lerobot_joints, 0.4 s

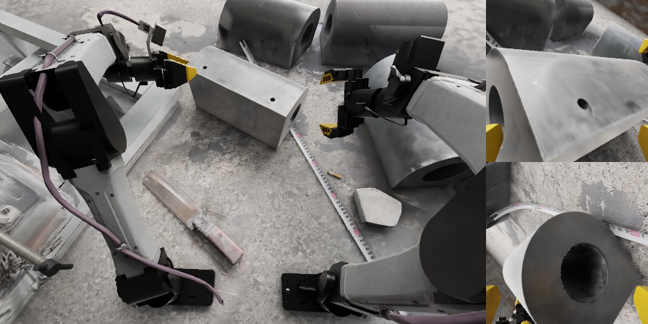R joints -15 99 68 -30 -38 67, 417 -181 140, 54 50 -68, -74 -11 -67, 94. L joints 18 138 118 -61 77 53, 513 173 161, 34 -91 -23, -79 -41 45, 93. Camera 57 4 559, 42 3 -91, 4 -100 -2
{"right_j1.pos": -15.4, "right_j2.pos": 98.5, "right_j3.pos": 68.4, "right_j4.pos": -30.1, "right_j5.pos": -38.1, "right_j6.pos": 67.3, "right_grip.pos": 100, "left_j1.pos": 18.0, "left_j2.pos": 138.3, "left_j3.pos": 118.3, "left_j4.pos": -61.1, "left_j5.pos": 76.7, "left_j6.pos": 53.0, "left_grip.pos": 99}

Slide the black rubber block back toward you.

{"right_j1.pos": -15.4, "right_j2.pos": 98.5, "right_j3.pos": 68.4, "right_j4.pos": -30.1, "right_j5.pos": -38.1, "right_j6.pos": 67.3, "right_grip.pos": 100, "left_j1.pos": 17.9, "left_j2.pos": 145.6, "left_j3.pos": 124.1, "left_j4.pos": -65.3, "left_j5.pos": 77.0, "left_j6.pos": 71.8, "left_grip.pos": 100}
